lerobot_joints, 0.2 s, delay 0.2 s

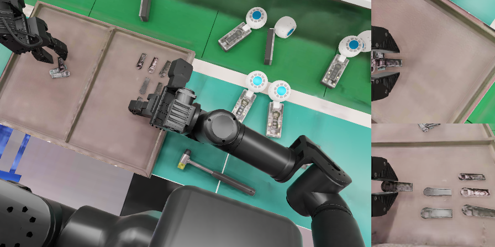R joints -41 -6 73 -100 -128 6 -65, 277 253 47, 2 59 -81, -2 -81 -59, 19. L joints -82 88 -93 -78 148 59 52, 360 551 36, 1 1 -100, 55 -84 0, 33. Camera 143 52 862, 16 6 -98, 31 -95 -1
{"right_j1.pos": -41.5, "right_j2.pos": -6.3, "right_j3.pos": 73.0, "right_j4.pos": -99.8, "right_j5.pos": -128.1, "right_j6.pos": 5.9, "right_j7.pos": -64.9, "right_grip.pos": 18, "left_j1.pos": -82.0, "left_j2.pos": 87.5, "left_j3.pos": -93.4, "left_j4.pos": -77.9, "left_j5.pos": 147.6, "left_j6.pos": 59.3, "left_j7.pos": 51.9, "left_grip.pos": 31}

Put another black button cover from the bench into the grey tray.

{"right_j1.pos": -42.9, "right_j2.pos": -6.8, "right_j3.pos": 76.4, "right_j4.pos": -98.4, "right_j5.pos": -128.9, "right_j6.pos": 4.2, "right_j7.pos": -62.0, "right_grip.pos": 7, "left_j1.pos": -80.7, "left_j2.pos": 86.7, "left_j3.pos": -94.4, "left_j4.pos": -77.9, "left_j5.pos": 147.0, "left_j6.pos": 57.2, "left_j7.pos": 50.4, "left_grip.pos": 24}
